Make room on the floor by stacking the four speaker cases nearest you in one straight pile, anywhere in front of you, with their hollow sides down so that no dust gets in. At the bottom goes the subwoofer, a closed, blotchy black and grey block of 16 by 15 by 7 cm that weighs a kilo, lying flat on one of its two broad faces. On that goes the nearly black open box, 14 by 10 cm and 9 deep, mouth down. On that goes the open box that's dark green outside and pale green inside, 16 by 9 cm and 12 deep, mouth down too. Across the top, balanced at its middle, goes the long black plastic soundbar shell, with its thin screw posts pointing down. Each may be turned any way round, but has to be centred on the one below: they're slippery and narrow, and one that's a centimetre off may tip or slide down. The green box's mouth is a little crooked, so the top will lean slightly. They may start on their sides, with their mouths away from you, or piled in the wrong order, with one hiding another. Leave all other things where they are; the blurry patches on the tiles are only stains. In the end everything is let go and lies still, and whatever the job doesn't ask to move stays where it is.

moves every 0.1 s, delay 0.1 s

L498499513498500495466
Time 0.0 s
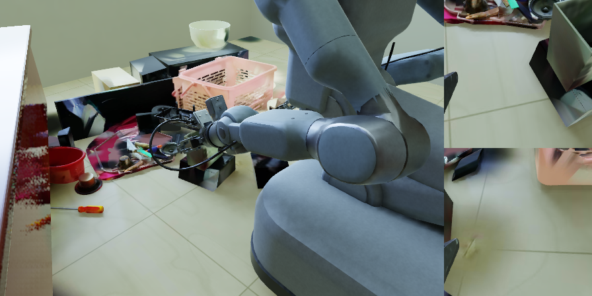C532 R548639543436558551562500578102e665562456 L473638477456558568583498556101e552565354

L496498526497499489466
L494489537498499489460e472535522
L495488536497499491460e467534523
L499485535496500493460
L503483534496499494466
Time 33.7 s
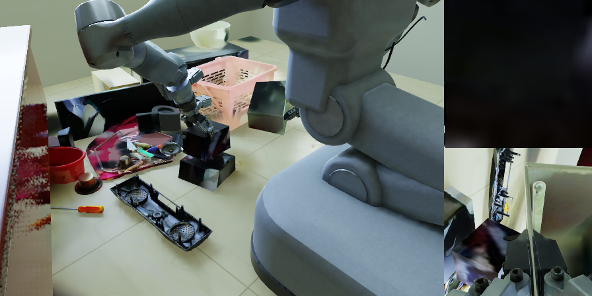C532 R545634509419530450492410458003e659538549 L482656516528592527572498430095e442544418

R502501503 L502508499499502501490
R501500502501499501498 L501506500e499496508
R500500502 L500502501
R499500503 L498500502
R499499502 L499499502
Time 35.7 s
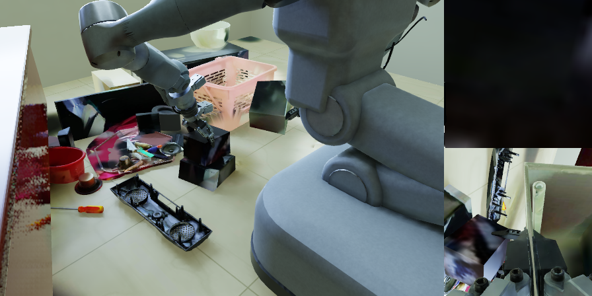C532 R545634509419530449494410457003e659538549 L482662516527592527571500429095e442545421

L499507501e500499507
L500505502e499497508
L499504502
L499502503
L500501503
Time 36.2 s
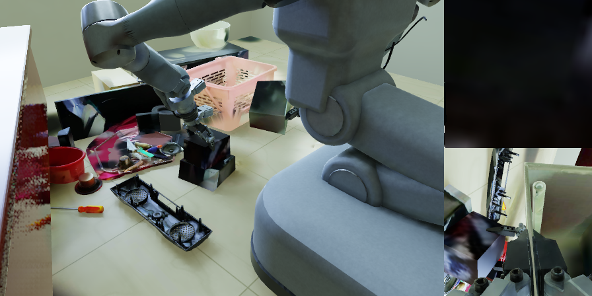C532 R545634509419530449494410457003e659538549 L482665516527592527571500429095e442545422

L500501502500500501514
L500501502500500501507
L500500501500500500506
L500500501
hold
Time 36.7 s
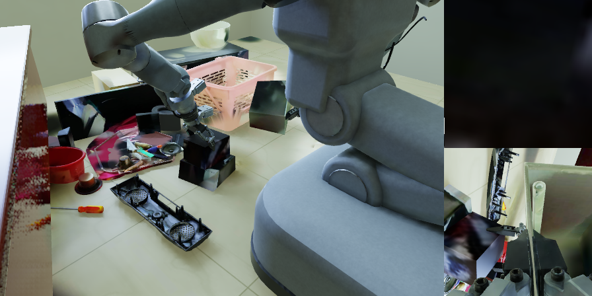C532 R545634509419530449494410457003e659538549 L482665516527593527571500429100e442544422

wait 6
L497491498
L495481495
L493476493
L494476493
L495474494
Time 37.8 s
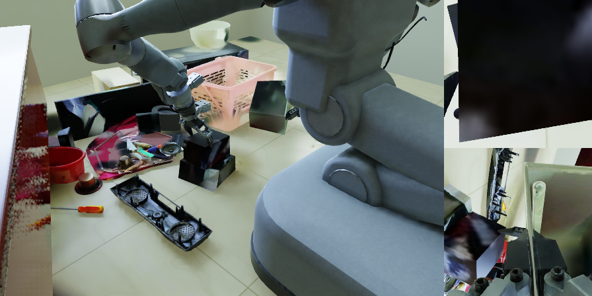C532 R545634509419530449494410457003e659538549 L480658514526593527571500429100e441541419

L495472495
R499500501501500501498 L499467498500501499500
R497500502502500503498 L502463499500501497500
R493502506505500507498 L511464505499502492500
R491504509508500511498 L518469508498503488500e497486509
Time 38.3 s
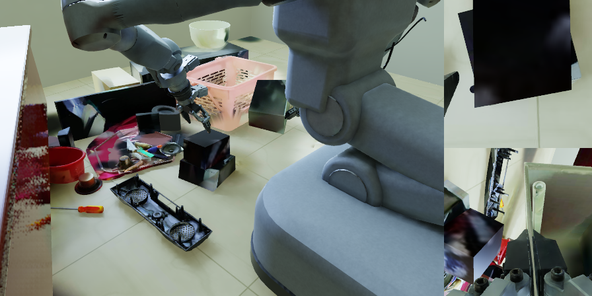C532 R544634510418528450498411454003e658539549 L480643512531592525570496429100e439533415

R489505511510500512498 L521472511498504487500e497489516
R489506512511500512498 L520475510497504487500
R494504508506500507498 L511486506498502492500
R494505508506500507498 L512485508499502491500
R490505510509500512498 L520478508497504487500
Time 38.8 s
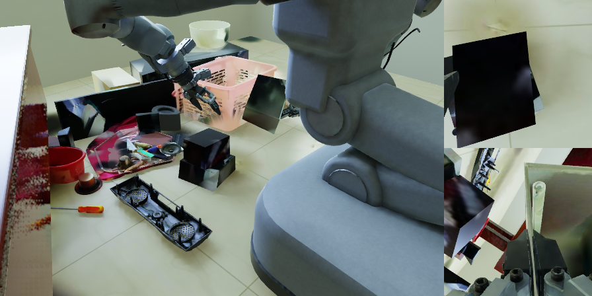C532 R539635515414519453515420441003e655546548 L490631516551584519563479425100e438530421

R492505507506500508498 L513484508498503492500
R494506508506500507498 L512484509499502492500
R490504510509500511498 L520478507497503487500
R491504508507500507498 L514484507498502491500
R493505509506500506498 L511487507498501493500
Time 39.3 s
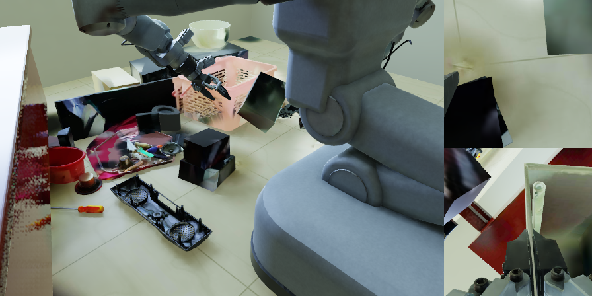C532 R534637519411509455529434431003e651555546 L500620520568573511552463423100e439531428

R492504510507500509498e494518491 L516484506498502491500
R491504509507500508498e494520489 L516484508498503491500
R496504507504501504498 L508492504499501495500
R497503506503501503498 L506494504499501496500
R496503503503500504498 L508492502499501495500
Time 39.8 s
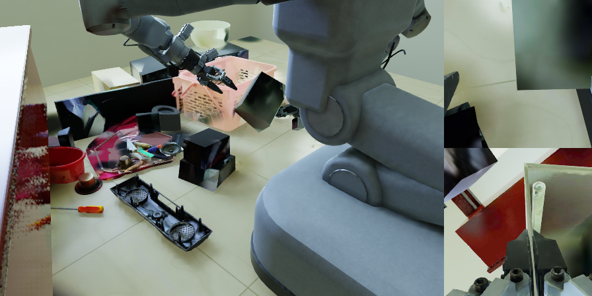C532 R531637523411503455536444425003e648561543 L506615521576564507545455423100e439532433

R496502503503500504498 L508492504499501495500
R496502504503500503498 L506493502499501496500e501496507
R497502504502500503498e500511490 L506494503500501497500e500495507
R497501503502500503498e501512487 L504496501499501498500
R498502504502501502498 L505496500499501497500
